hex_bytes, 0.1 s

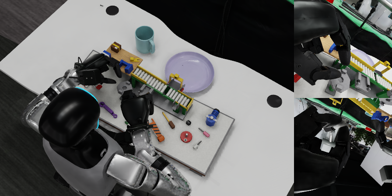R -28 1154 660, 18 66 72, -54 -55 64, 9, tips -8 77 128, -6 95 126, -48 45 62. L -105 1216 787, 67 71 -23, -63 37 -69, 17, tips 6 -77 129, 8 -96 128, -40 -46 63. Camera 1383, 0 86 50, 100 0 0

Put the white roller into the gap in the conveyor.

7FF81B7FE7DF7FD7D9FFF800800800800800800800800800800800800800800800C7C800800800800800800800800800
